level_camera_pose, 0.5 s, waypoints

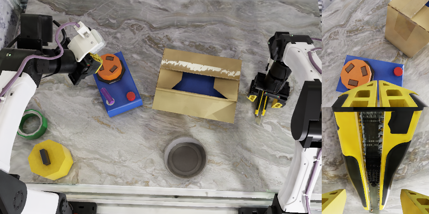R 310 916 357, -8 96 -25, 94 -1 -33, 58. L -183 697 389, 58 71 40, 55 1 -83, 0. Camera 935, -2 94 35, 100 2 0
R577729339492596475594499467058 L454674347558571540555501417000

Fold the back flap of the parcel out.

R575711334493597479597502477058 L454674347558571539556501417000
